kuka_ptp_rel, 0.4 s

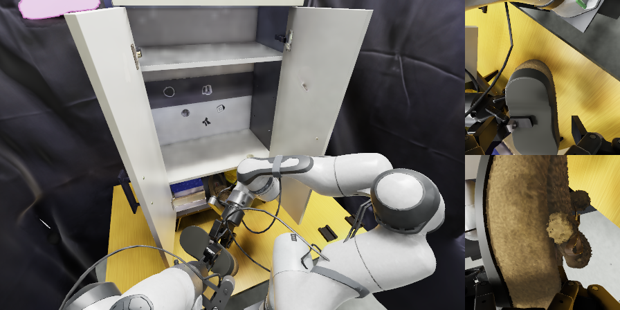R joints 63 -45 -71 -159 15 102 -22, 191 -136 256, -59 71 -39, 8 -42 -90, 65. L joints -37 -60 -49 -162 -32 144 86, 122 -104 325, 46 -39 -80, -42 70 -58, 88. Camera -163 -66 940, 75 -29 -60, -36 -93 0

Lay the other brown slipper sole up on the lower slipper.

R: PTP_REL {A1 -0.48, A2 0.01, A3 0.43, A4 -0.67, A5 1.78, A6 0.65, A7 1.93}
R: GRIP(25.4)
L: PTP_REL {A1 0.24, A2 -0.46, A3 -0.24, A4 0.02, A5 -0.71, A6 -0.36, A7 0.51}
